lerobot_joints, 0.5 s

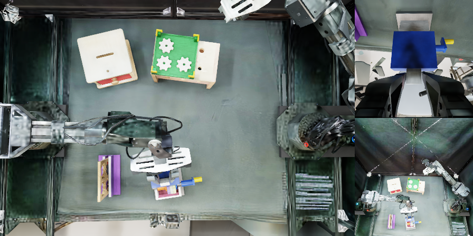R joints -46 8 -23 4 94 13, 288 -153 301, 8 15 -98, -54 83 9, 0. L joints -1 16 -5 -35 76 -93, -138 23 195, -56 -8 -82, 14 -99 -1, 26. Camera -2 2 884, 6 -2 -100, 0 -100 2
{"right_j1.pos": -45.8, "right_j2.pos": 8.3, "right_j3.pos": -23.0, "right_j4.pos": 4.1, "right_j5.pos": 94.4, "right_j6.pos": 13.1, "right_grip.pos": 0, "left_j1.pos": -1.0, "left_j2.pos": 15.8, "left_j3.pos": -5.0, "left_j4.pos": -35.4, "left_j5.pos": 75.8, "left_j6.pos": -92.6, "left_grip.pos": 41}

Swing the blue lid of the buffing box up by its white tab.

{"right_j1.pos": -45.8, "right_j2.pos": 8.3, "right_j3.pos": -23.0, "right_j4.pos": 4.1, "right_j5.pos": 94.4, "right_j6.pos": 13.1, "right_grip.pos": 0, "left_j1.pos": 6.4, "left_j2.pos": 15.1, "left_j3.pos": 1.0, "left_j4.pos": -46.0, "left_j5.pos": 75.6, "left_j6.pos": -81.9, "left_grip.pos": 37}
